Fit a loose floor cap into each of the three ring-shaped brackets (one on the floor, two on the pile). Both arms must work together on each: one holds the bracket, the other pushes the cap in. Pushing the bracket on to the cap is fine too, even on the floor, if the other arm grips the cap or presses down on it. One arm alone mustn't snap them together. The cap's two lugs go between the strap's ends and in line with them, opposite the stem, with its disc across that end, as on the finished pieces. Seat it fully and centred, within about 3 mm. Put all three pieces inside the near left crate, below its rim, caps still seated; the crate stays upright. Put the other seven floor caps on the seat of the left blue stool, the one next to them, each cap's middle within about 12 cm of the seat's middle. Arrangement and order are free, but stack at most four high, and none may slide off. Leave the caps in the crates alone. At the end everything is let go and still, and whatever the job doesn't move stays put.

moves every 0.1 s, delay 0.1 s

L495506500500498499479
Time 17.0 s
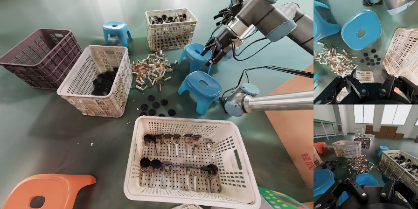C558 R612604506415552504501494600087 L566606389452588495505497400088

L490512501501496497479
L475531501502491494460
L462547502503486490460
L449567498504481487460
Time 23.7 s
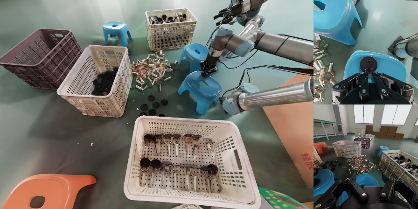C558 R612604506415552504501494600087 L592654412501600500572499431009

L502511501500501501523
L501506501500501501523
L500503500500500500523
L500501500500500500520
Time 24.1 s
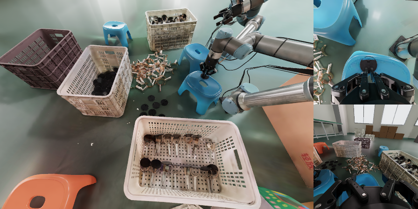C558 R612604506415552504501494600087 L592658413500600500572500431019

L500500500500500500505
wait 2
L494496502500498500500
L488493504500495500500
L469485509500488500500
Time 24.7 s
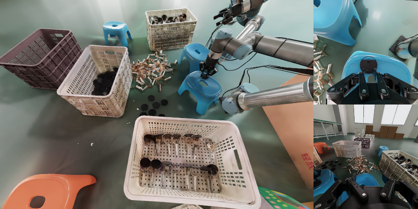C558 R612604506415552504501494600087 L592658413500600500572500431032

L451477513500482500500
L430472516500474500500
L413469518500469500500
L400477515500465500500
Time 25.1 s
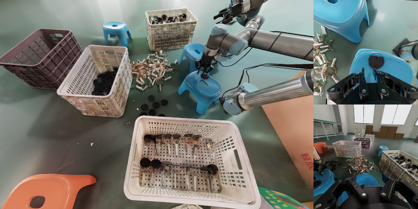C558 R612604506415552504501494600087 L582653416500600500581500441032

L392485511500464500500
L388500503500464500500
L387512496500464500500
L389527488500465500500
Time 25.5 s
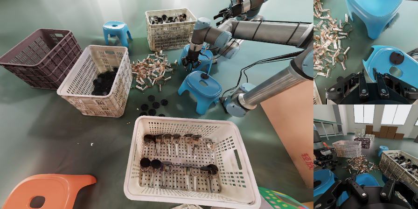C558 R612604506415552504501494600087 L557649419500600500594499467032

L392538482500466500500
L398549475500468500500
L403557470500470501500
L410565464500472501500
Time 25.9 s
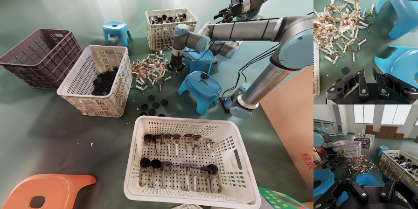C558 R612604506415552504501494600087 L532657415501600500600499495032

L415570460500473501500
L421575457500474500500
L425578454500475500500
L431576455500476500500
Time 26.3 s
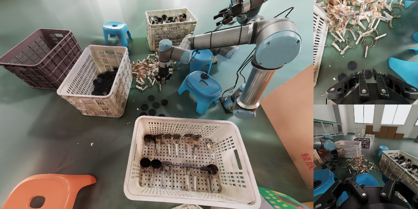C558 R612604506415552504501494600087 L511673407500600500598500518032

L437574456500478500500
L450560463500482500500
L461548471500486500500
L475532480500491500500
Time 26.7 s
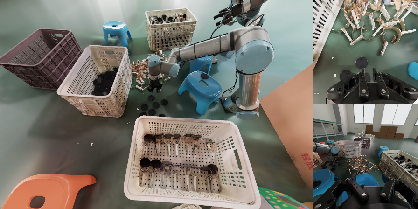C558 R612604506415552504501494600087 L496691396500600500593500536032

L485519488500494500500
L492510493500497500500
L496505496
L497502498
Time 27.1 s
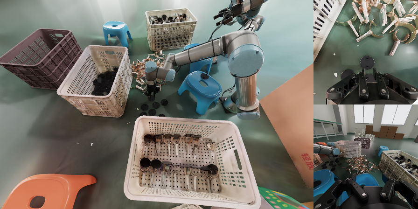C558 R612604506415552504501494600087 L491697393500600500591500541032

L498501499
hold
hold
hold
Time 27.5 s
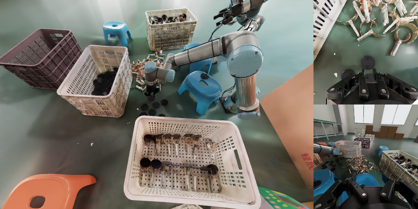C558 R612604506415552504501494600087 L491697393500600500591500542032

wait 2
L500506500
L500512500
L500521500
L500528500
L500528500
L500525500
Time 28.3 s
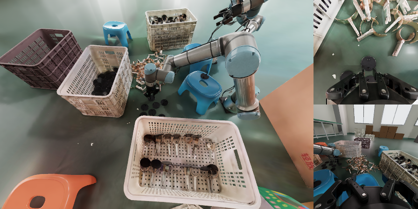C558 R612604506415552504501494600087 L490701393500600500591500542032

L500519500500500500495
L501514500500500500495
L501509499500500500468
L501505499500500500468
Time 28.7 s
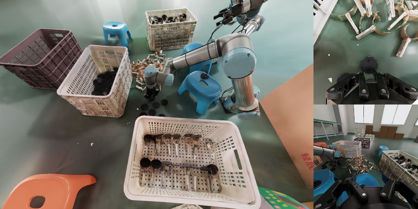C558 R612604506415552504501494600087 L490706393500600500591500542031

L501503499500500500471
L501501500500500500473
L501501500500500500481
L501501500500500500491
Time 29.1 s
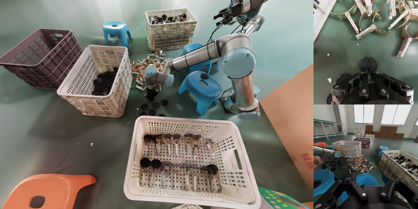C558 R612604506415552504501494600087 L490707393500600500591500542009

L501501500500500500491
L506493503500500500491
L511486506
L525465515
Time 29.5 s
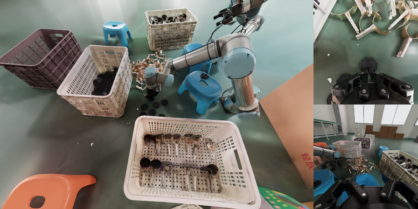C558 R612604506415552504501494600087 L490707392500600500591500542009

L536445524
L549427531
L558416536
L566410537
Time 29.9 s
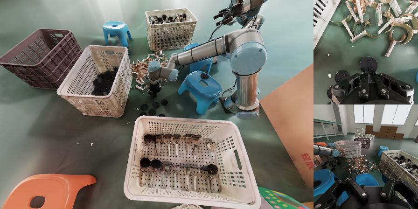C558 R612604506415552504501494600087 L498696397500600500591500542009

L571407537
L577408535
L582409532
L589414527
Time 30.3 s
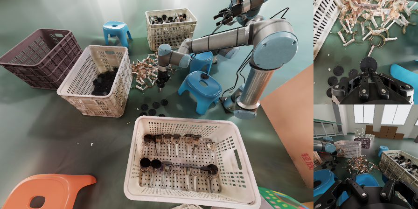C558 R612604506415552504501494600087 L514674406500600500591500542009

L594418523
L601426516
L606433510
L612445501
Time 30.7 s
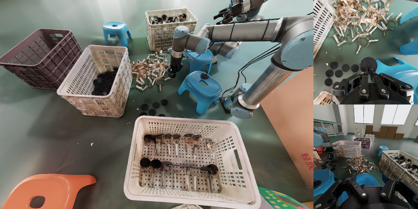C558 R612604506415552504501494600087 L536654412500600500591500542009

L616454494
L618470485
L620483477
L617502468
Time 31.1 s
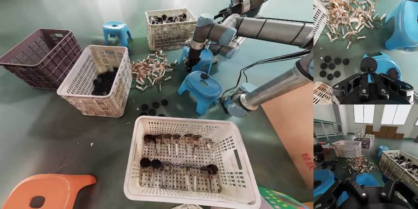C558 R612604506415552504501494600087 L564642412500600500591500542009

L615518461
L605533456
L596545454
L576545460
